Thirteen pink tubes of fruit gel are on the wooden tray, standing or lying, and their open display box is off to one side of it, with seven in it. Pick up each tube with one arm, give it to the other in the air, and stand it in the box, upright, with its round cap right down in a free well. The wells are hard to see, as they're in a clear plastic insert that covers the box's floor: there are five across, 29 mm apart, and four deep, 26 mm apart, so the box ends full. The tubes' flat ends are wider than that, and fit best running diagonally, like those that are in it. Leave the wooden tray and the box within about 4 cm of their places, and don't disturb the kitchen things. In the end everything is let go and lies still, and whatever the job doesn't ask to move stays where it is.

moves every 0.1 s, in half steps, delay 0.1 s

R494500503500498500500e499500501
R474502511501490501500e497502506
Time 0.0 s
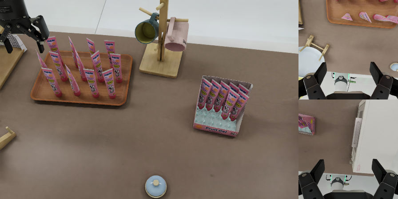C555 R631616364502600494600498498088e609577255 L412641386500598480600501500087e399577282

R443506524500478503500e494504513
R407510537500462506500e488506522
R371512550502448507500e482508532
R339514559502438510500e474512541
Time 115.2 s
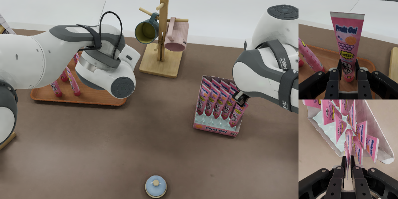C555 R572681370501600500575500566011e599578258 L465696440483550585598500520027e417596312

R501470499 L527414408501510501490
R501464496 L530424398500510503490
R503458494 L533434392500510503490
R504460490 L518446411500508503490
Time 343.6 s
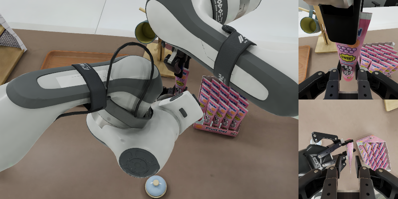C555 R520633362503600500556498583030e581583262 L522655366530549582594498466027e408576266

R499504504503498503482
R499500504503498503483
R499500504
R499500504
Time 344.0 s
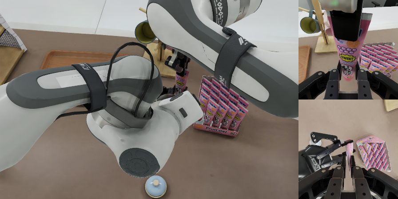C555 R520633362503600501556498583012e581582262 L522655366530549582594498466027e408576266

hold
hold
hold
hold
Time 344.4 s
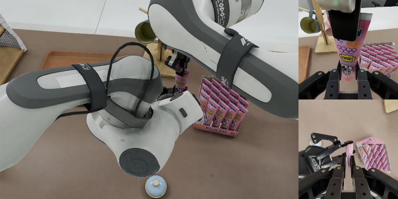C555 R519633362502600501555498583012e582582261 L522655366530549582594498466027e408576266

hold
hold
R501498501500500500488
R501498501500500500488
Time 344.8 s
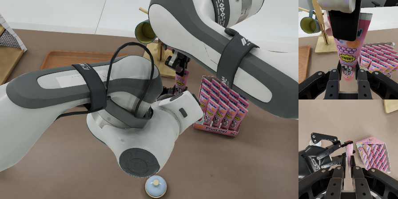C555 R519633362502600502555498584012e582582261 L522655366530549582594498466027e408576266

R501498501500500500488
R499500501500500500494
R499500501500502500495
R499500501500502500495
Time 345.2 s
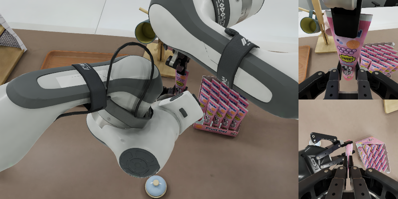C555 R520633362502600502554498584005e582582261 L522655366530549582594498466027e408576266

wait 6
L499500499499500501531
L499500499499500501531
L499500499499500501531
L499500499499500501521
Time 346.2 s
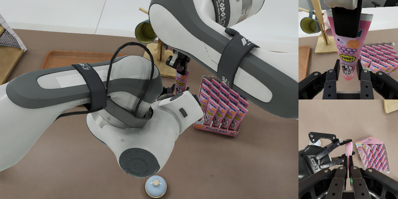C555 R520633362502600502555498584005e582582261 L522655366531549582594498466043e408576266

R496500499 L499500499499500501507
R496500499
R496500499
hold
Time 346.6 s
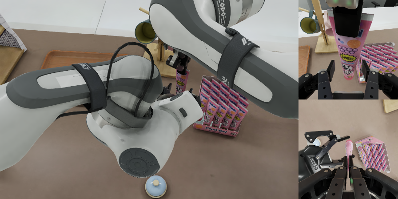C555 R520633362502600502555497583005e582582261 L522655366530549582594498466057e408576266

hold
hold
hold
hold
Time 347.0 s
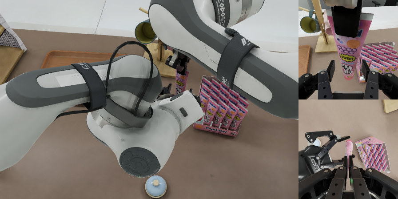C555 R520633362502600502555497583005e582582261 L522655366530549582594498466057e408576266

hold
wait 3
R500500508 L498494490
R504500517 L495488482
R520514526500504500495 L485474460
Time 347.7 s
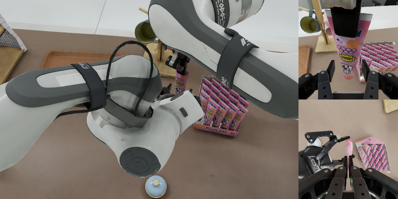C555 R520633362502600502555497583005e582582261 L522655365530550581594498466057e408576266

R537528534499508501495 L475462442
R554550527499514501495 L464456430
R562566515497518503495 L454454423
R565580500497522503495 L449456422
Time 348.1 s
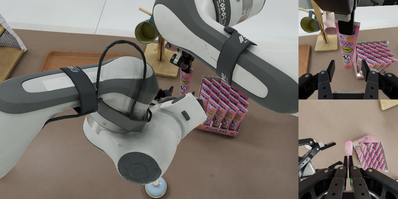C555 R523636366503600502558497582005e581583262 L523651360531551580594497466057e406576263

R549560488497516503495 L455470443
R551556476497516506495 L455472446
R557556473499516504495 L455474443
R567564471499518504495 L454470434
